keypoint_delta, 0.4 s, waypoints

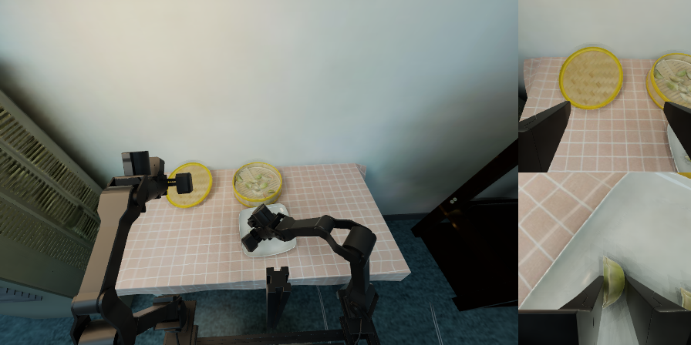R -42 827 387, -50 81 32, 69 14 71, 16. L -312 510 425, -4 66 75, 100 -2 6, 85. Camera 855, -2 74 67, 100 3 0

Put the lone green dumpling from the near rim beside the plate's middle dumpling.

R500501500491499491509502509 L500500500
